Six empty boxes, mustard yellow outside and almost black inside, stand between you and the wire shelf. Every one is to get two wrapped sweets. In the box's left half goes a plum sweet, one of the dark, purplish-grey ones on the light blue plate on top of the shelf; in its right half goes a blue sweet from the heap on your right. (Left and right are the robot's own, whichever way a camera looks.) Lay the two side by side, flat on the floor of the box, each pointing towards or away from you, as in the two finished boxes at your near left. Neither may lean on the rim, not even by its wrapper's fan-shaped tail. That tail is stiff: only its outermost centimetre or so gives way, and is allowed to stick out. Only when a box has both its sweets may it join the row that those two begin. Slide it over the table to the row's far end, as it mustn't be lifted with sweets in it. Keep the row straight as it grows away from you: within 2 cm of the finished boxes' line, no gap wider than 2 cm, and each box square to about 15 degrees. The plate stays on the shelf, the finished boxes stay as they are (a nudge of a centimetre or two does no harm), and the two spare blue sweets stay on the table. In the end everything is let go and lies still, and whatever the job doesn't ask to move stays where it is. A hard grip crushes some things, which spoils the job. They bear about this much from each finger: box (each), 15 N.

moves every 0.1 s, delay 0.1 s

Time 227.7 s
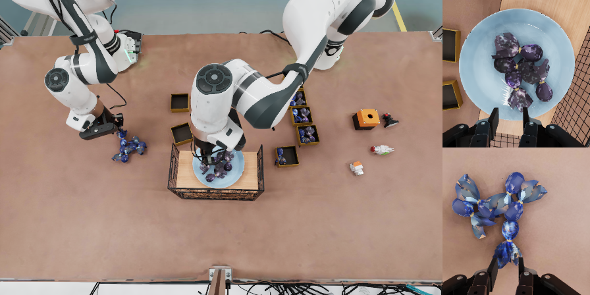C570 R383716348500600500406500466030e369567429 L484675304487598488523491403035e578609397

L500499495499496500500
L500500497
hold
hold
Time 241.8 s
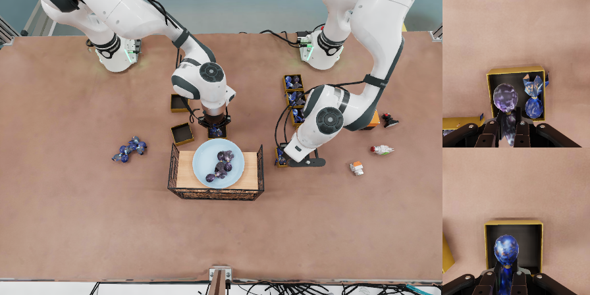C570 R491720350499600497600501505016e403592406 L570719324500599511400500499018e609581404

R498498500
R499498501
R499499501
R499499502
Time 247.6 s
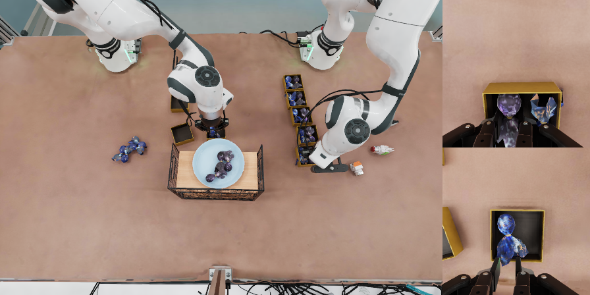C570 R488716345500600498600500505023e401592404 L594731323500599512400501496024e616583400

L499477506
L498475505
L497476509
L497479513
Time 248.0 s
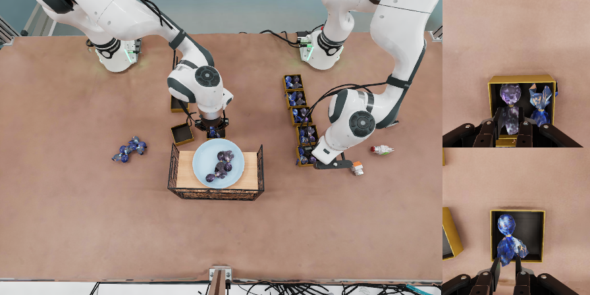C570 R488716345500600498600501505023e401592404 L595724323500600509400501496024e617580404

L497483515
L496488515
L495490514
L494491513
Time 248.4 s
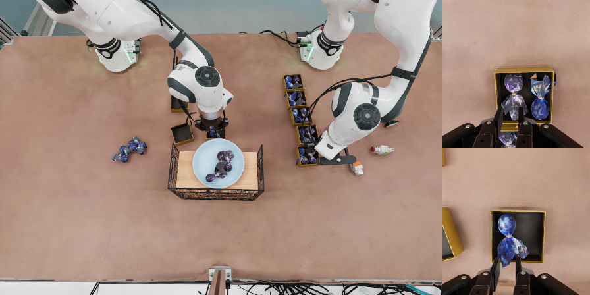C570 R488716346499600498600501505023e401592404 L595719326500600509400501496024e617577408

L493492512
L492491512
L492491512
L492492511
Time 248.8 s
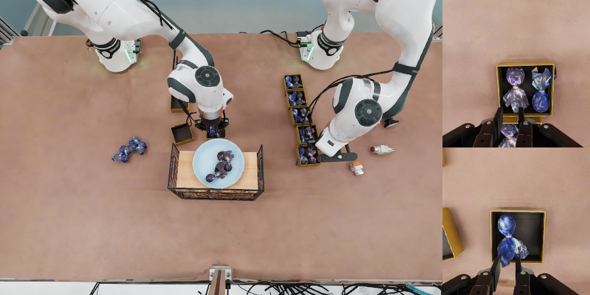C570 R488716346499600498600501506023e401592404 L596717328501600509400501496024e618575410

L492494509
L492496507
L492498506
L492498505503499501500
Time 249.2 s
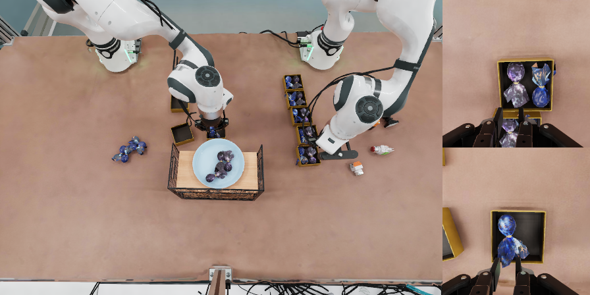C570 R488716346499600498600501506023e401592404 L596716329501600509400501497024e618574412

L492499504
L494498501
L497498498
L499499497
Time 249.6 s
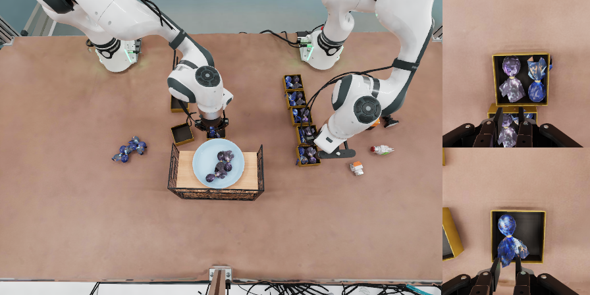C570 R488716345499600498600501506023e401592404 L594716331500599512400500496024e618574412

L500499496
L500500497
L501501497
L501502498
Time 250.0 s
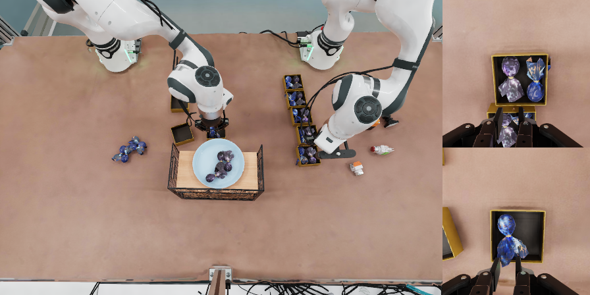C570 R488716345499600498600501506023e401592404 L594715330500599512400500496024e618574412

L501502499
L501502499
L501502499
L501502499
L501502499
R490497498500505500500 L501502499
R480494496500509500500 L501502499
R466490495500515499500 L492501502499498500500
R456487495501518499500 L483501506499497500500
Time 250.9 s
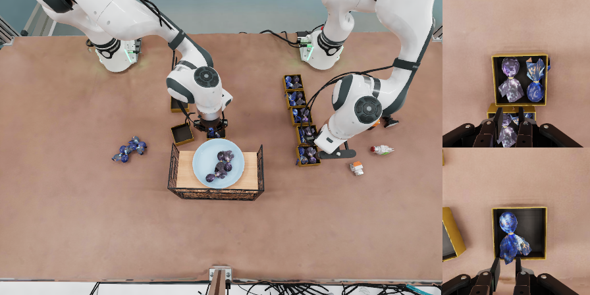C570 R486716344499600498600501500023e400591405 L594715330500599512400500496024e617574412

R457487498501516499500 L480500508499496500500
R456487499501516499500 L468499513499494500507
R458488501501516499500 L460498517498493499507
R458490501501517499500 L454497520498492499507
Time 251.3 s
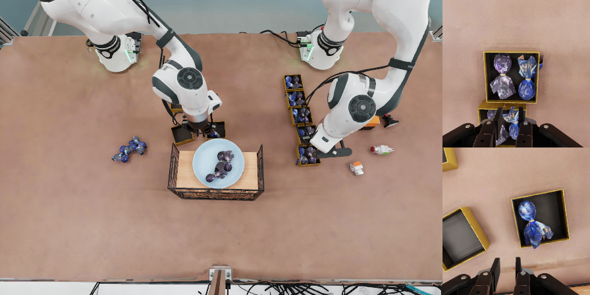C570 R475712341499600498599500483023e395586407 L588715332500599512400501491027e616574413

R458491501501517499500 L451497522497491499506
R459491500501517499500 L452496522497491499505
R459491500501516499500 L454496522496491499505
R469493502501512499500 L467496516496493500500
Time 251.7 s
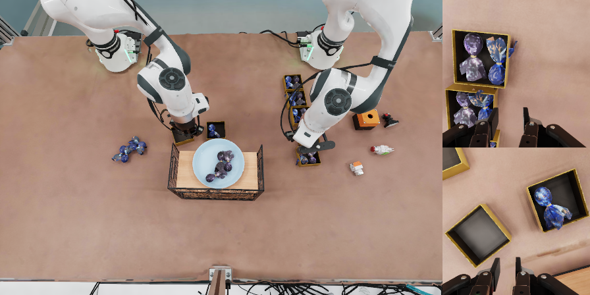C570 R463710339499600498594500466023e390581410 L574715337500599512402502482036e612574414

R469493502501512499500 L467496515496493500505
R468494502501514499500 L465496515496492500505
R463494500500516499500 L459496517496491500505
R457493498500518499505 L458496516496492500500
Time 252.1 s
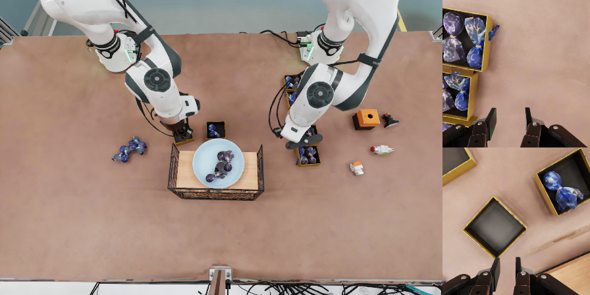C570 R454709338499600499588500453023e387578413 L563714341500599510403503474041e609574415

R452493498500519499505 L459496514496493500500
R458493500501517499505 L468497509496494500500
R458494500501517499500 L469498507496494500506
R457495500500518499500 L467500506496494500506
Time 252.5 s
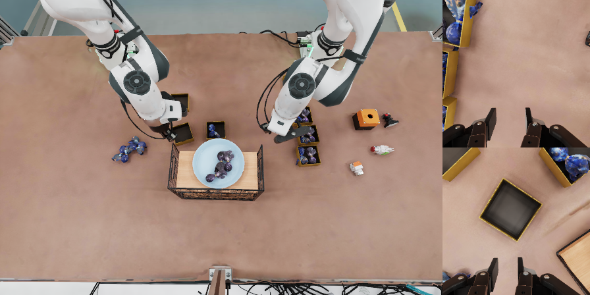C570 R441707336499600499578500437028e382575416 L552713346500600509406503467041e606574417

R466496500500515499500 L472501504497495500506
R471497501500512499500 L465503505497494499506
R477498502500510499500 L459504505497493499506
R479498502500510499500 L453506507496492499505
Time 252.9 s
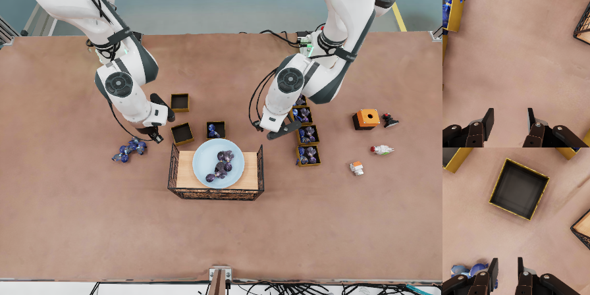C570 R430707334499600499567500426028e379573418 L544713349499600508408503461049e604574417

R485498503500507499500 L463506504497495499500
R482498502501508499500 L463506504496495499505
R477498501501510498500 L462506502496494498505
R471498499501512499500 L456506503496493498505
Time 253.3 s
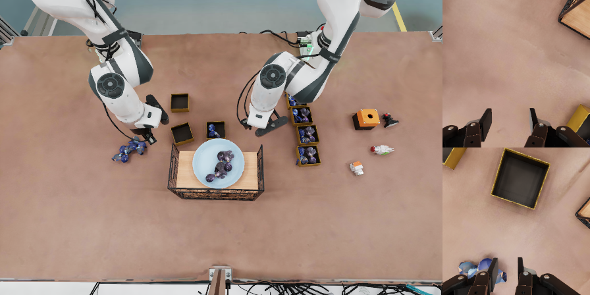C570 R425707334499600499561500420028e378572419 L532713352499600508412502453055e599576416

R475498500500509499500 L464506502496495498500
R473497500500511499500 L462507503496495498506
R472497500500512499500 L461507503496494498506
R467497499500515499500 L456507504496493497506
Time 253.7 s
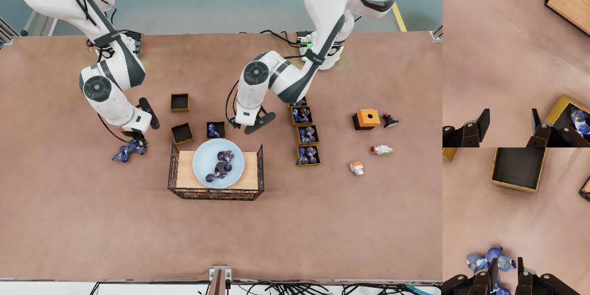C570 R417707332499600500551500414028e376572420 L521714355498600506415502447060e594579415

R473498500500511499500 L464506502496495497500
R472498500500512499500 L463507503496495497505
R471498500500513499500 L461507502496494497505
R467498499500515499500 L458507502496493497505
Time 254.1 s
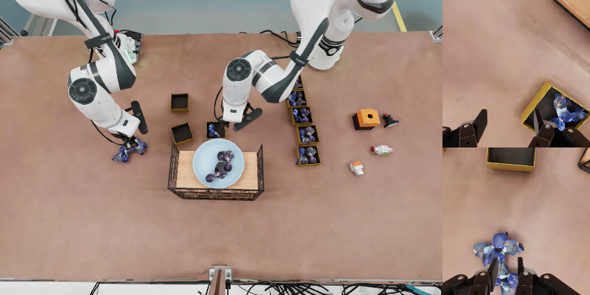C570 R408707331499600500539500408028e374571421 L509716357498600505420501440066e589583414

R474498500500511499500 L466506500496495497500
R473498499500512499505 L466507500496495497505
R475498500500512499505 L468507499496495497505
R476498500500511499500 L469507498495495497505
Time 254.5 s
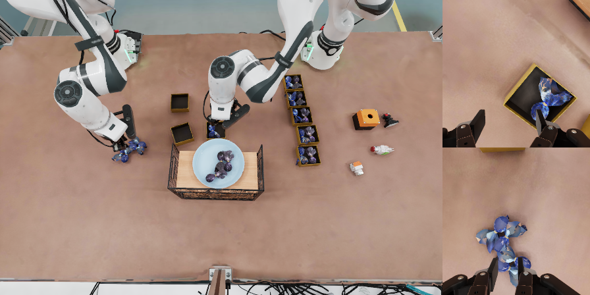C570 R399707329499600500527500404031e372571421 L498717360498600505424502435071e583587413

R478498500500510499500 L471506498495496498500
R482497501500508499500 L476506497495497498500
R485497501500507499500 L481505497496497498500
R488498502500506499500 L486504495496498497500
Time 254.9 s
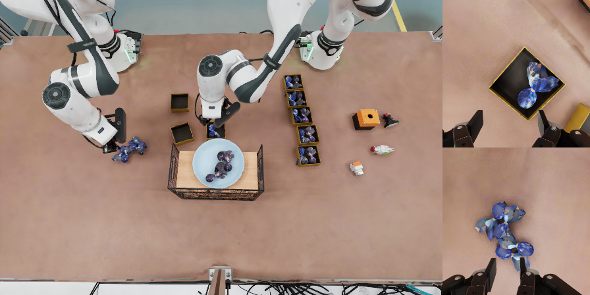C570 R392707328499600500516500401033e370570421 L489718362498600504428501431073e578591413

R490498502500505499500 L488503495496498497500
R491498503500504499500 L489503495495499497500
R491498502500504499500 L489503496495499497500
R491498502500504499500 L490503496495499498500
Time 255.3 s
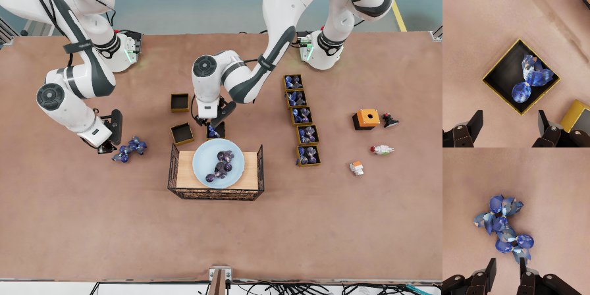C570 R389707328499600500511500401033e370570421 L485719362498600504430501429073e576593413

R491498502500504499500 L490503496496499498500
R494498503500503499500 L493502495496500498500
R497498503 L496502495496500498500
R499498504 L498502495496501498500
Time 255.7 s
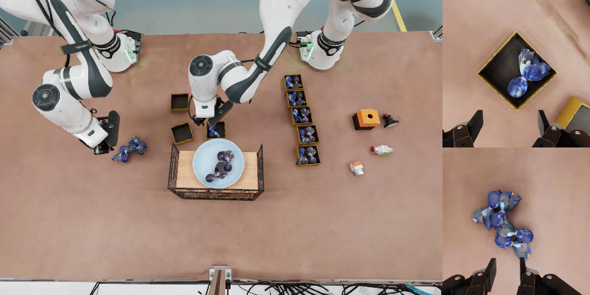C570 R386707327499600500508500400033e369570421 L483719363498600503431501428073e575595413

R500498504 L499501495496501497500
R500498504 L500501495496501497500
R500498504 L499501495496501498500
R500498503 L499501496496501498500
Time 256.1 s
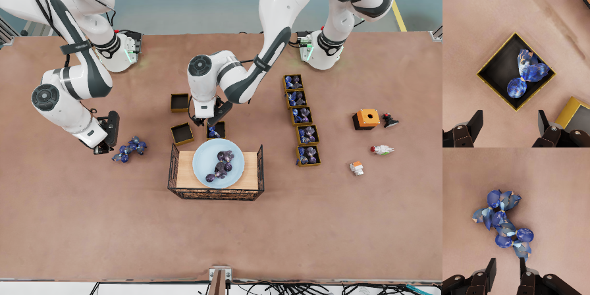C570 R386707328499600500507501400033e369570421 L483719362499600502431501428073e574595413

R501498502 L499501498
R502499501
R502500501
hold
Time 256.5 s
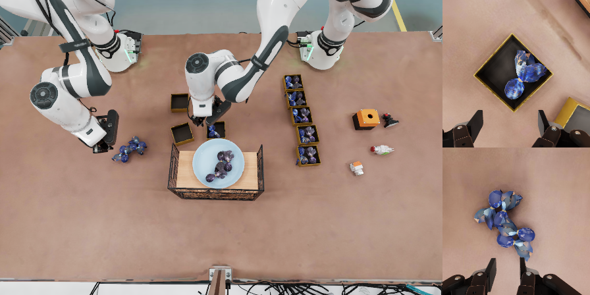C570 R386706328499600500506500400033e369570422 L482719362501600499430500428073e573595414

hold
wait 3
L500509499501499501500
L499517498501498501500
L499525498
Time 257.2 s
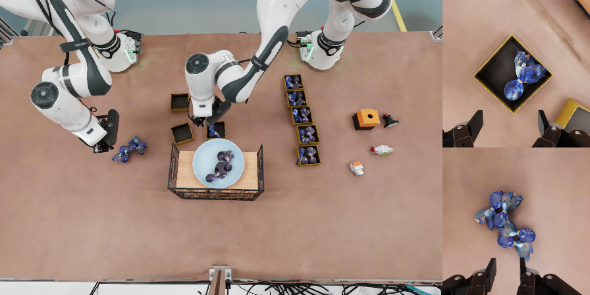C570 R386706329500600500507500400033e369570422 L483720361501600499431500428073e573596414

L498530497
L496530497
L495527497
L495517497
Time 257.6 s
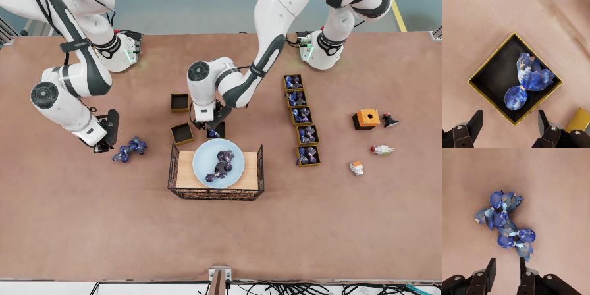C570 R386706329500600500507500400033e369570422 L484728361502600500431502427073e571599412

L495509497
L499502494
L503498491
L507497489
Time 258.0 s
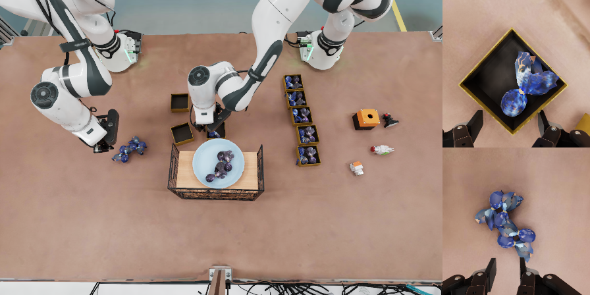C570 R386706329500600500507500400033e369570422 L483732361502600501432502427073e570602411

L511497488
L517496492499503502500
L523495497499506502500
L534495500500507502500
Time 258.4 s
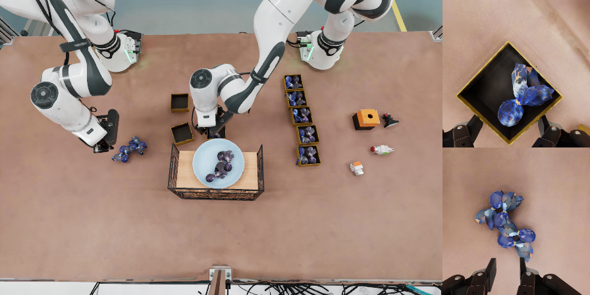C570 R386706329500600500507500400033e369570422 L486732357502600500432501427073e571601410

L544493502500507502500
L553491500500505501500
L558490499500503501500
L548490501
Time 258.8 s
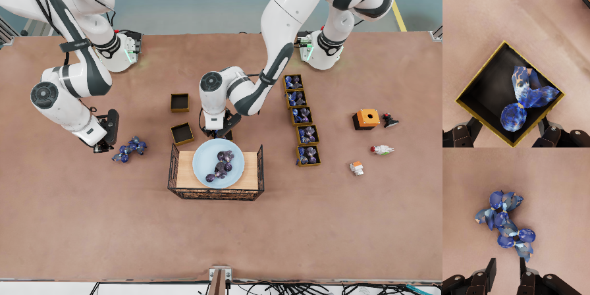C570 R386706329500600500507500400033e369570422 L495733355502600500429501429074e575598409

L548490500
L549491500500501502500
L542492501
L546493499500500502500
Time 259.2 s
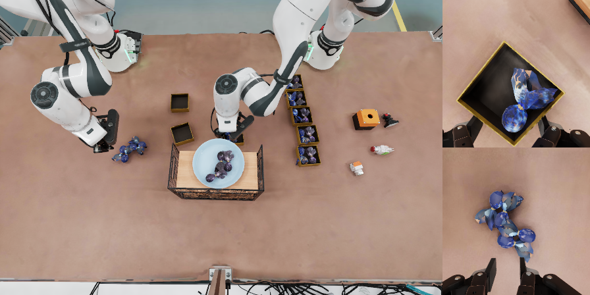C570 R386706329500600500507500400033e369570422 L507732352502600500430501429074e580593408

L549493498
L543492500
L546492499500500502500
L548491498500499502500
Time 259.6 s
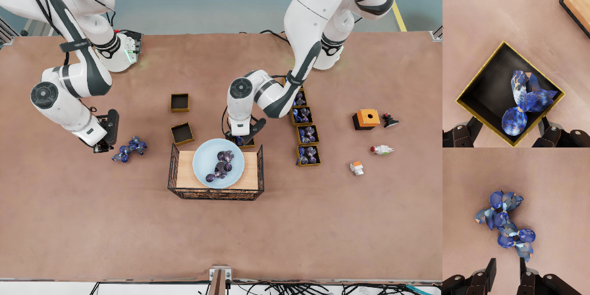C570 R386706329500600500507500400033e369570422 L518732349502600500431502428074e585590407

L542491500
L545492499500499503500
L547492499500499503500
L540493501500499503500
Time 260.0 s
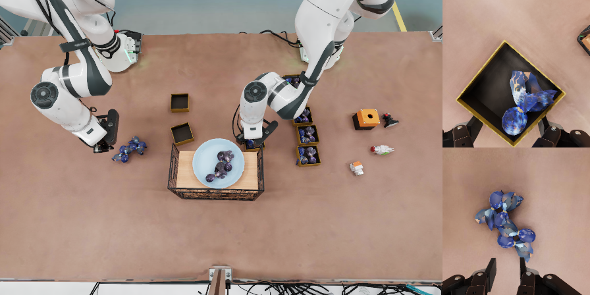C570 R386706329500600500507500400033e369570422 L529732346503600500432502427074e590587407

L542493498500499503500
L543494495500498503500
L535493497500498503500
L536494491500497503500
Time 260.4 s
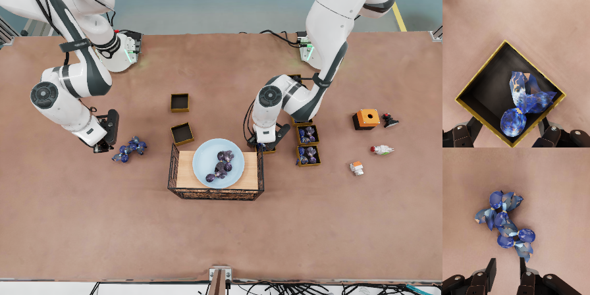C570 R386706328500600500507500400033e369570422 L540733342503600500434502425074e594586406

L535495486500497503500
L533495478500496504500
L531496471500495504500
L520496478500496504500
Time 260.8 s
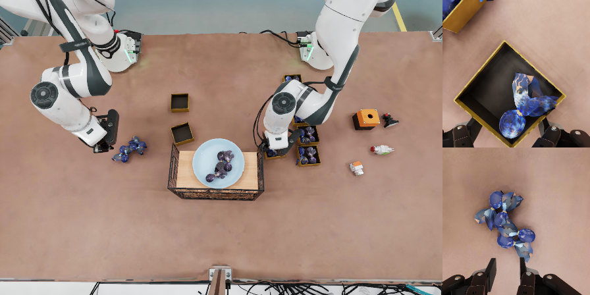C570 R386706328500600500507500400033e369570422 L550733335504600500436502423074e597585404

L512498473500496504500
L506500468501496504500
L502502472501496503500
L502504467502496503500e496516485
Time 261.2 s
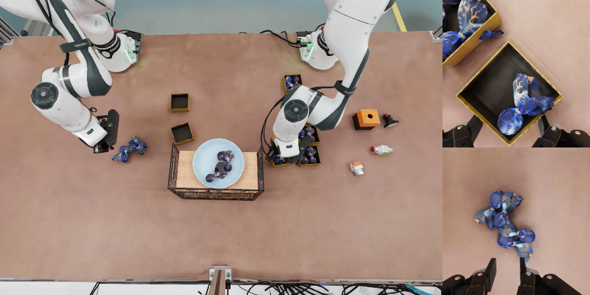C570 R386706328500600500507500400033e369570422 L556732326503600498440500420074e600586402

L502505464502495503500
L501504468502496503500
L501503469502497503500
L499503473502497503500
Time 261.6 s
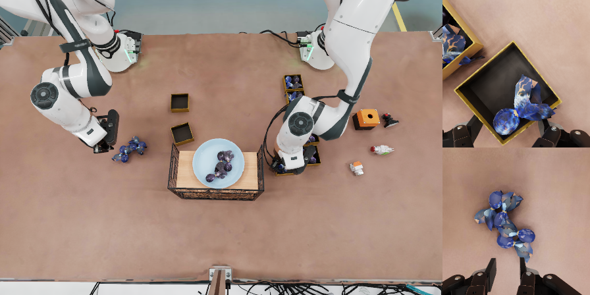C570 R386706328500600500507500400033e369570422 L558732315503600498444500417074e599591398

L499502476503497503500
L499501478503497503500
L499501483502498504500
L498501486502498504500
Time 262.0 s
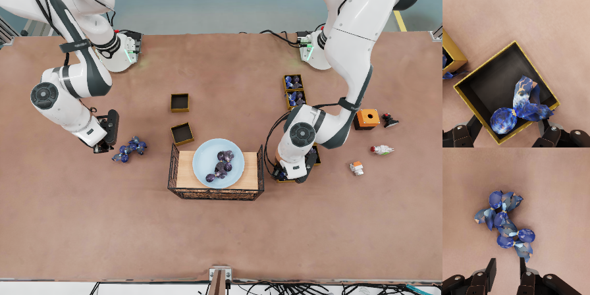C570 R386706328500600500507500400033e369570422 L558732308504600498446500416074e598594394

L498500490502499504500
L499499492502499504500
L498498492502499504500
L499498492502499504500
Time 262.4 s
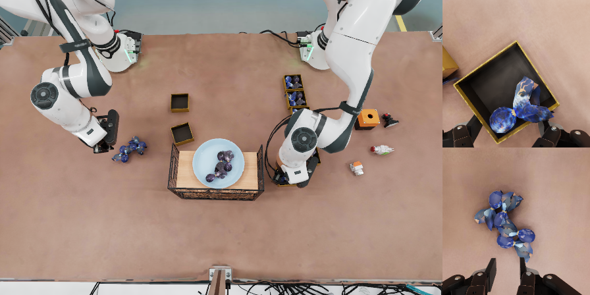C570 R386706328500600500507500400033e369570422 L559732304503600498448500415074e598596393

L499498493503499503500
L498500495503499503500
L497501498502500504500
L497501500502500504500
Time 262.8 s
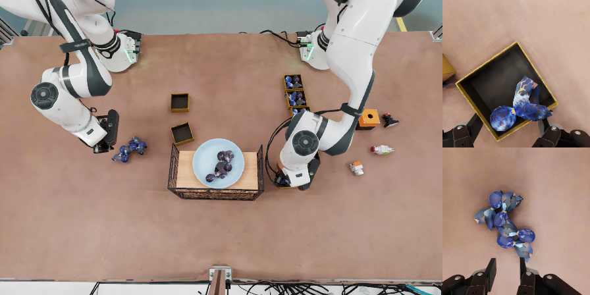C570 R386706328500600500507500400033e369570422 L559731302504600498449500414074e598597392

L497502502502500504500
L497501501502500504500
L497501501502500504500
L498501501502500503500
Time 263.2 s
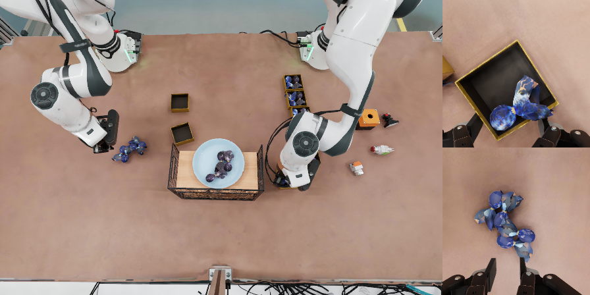C570 R386706328500600500507500400033e369570422 L559731302503600499449500414074e598598392

hold
hold
hold
hold
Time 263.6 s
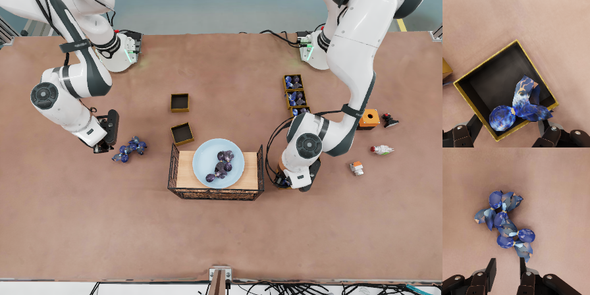C570 R386706328500600500507500400033e369570422 L559731302501600500449500414074e599598391

hold
R504499508500507500500 L496491503
R507499516500514500500 L494483505
R510500522500520500500 L493469506499502501500
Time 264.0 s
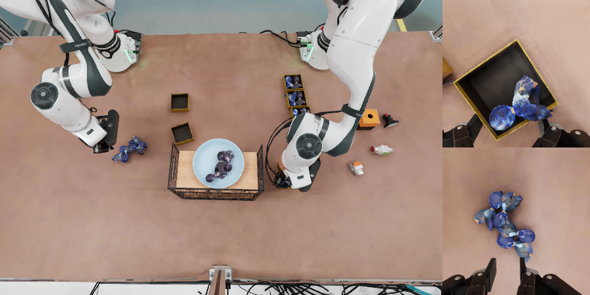C570 R386706328500600500505500400033e369570422 L558731302501600500449501414074e599598392

R512501526500522500500 L495456507499505501500
R511499526499521500500 L498451508499506500500
R510499526498521500500 L501445509499510500500
R508500525498522500500 L503444510499515500500
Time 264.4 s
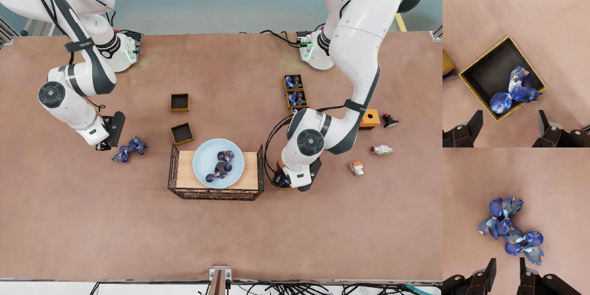C570 R389709333500600502486502401033e370570423 L556722301500600500445499417074e600594394

R507501524498520500500 L504450510499516500500
R507504523499520500505 L506450510499517500500
R507506522499521500505 L507451510498518500500
R507506520499520500505 L508455510498517500500
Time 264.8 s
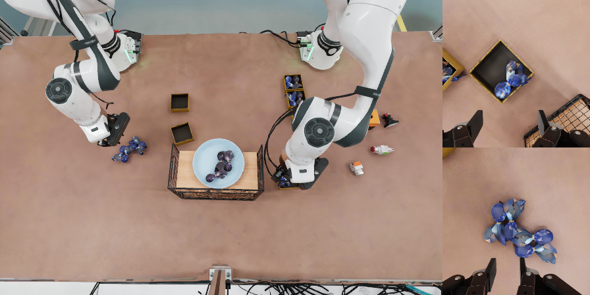C570 R391711337500600502467502405036e370569424 L555707301498600499432498427074e602588399

R507508519498520500500 L508453510498518499493
R507511518498521500500 L508451510497519499493
R506511517499519500500 L508454509497518498493
R505508514499513500500 L507452508497518498500
